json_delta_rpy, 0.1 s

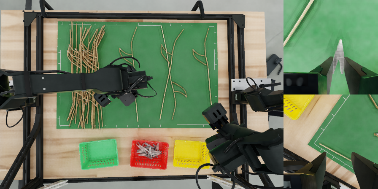R -104 -280 166, 2 -2 -100, 81 58 0, 31. L 48 81 49, 0 4 -100, -64 76 3, 13. Camera 0 0 703, 2 -3 -100, -1 -100 3

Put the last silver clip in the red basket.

{"right": {"grip": 0.40}, "left": {"position": {"x": -7.6, "y": -7.4, "z": 1.2}, "rotation": {"roll": -1.0, "pitch": -0.1, "yaw": -1.6}, "grip": 0.00}}
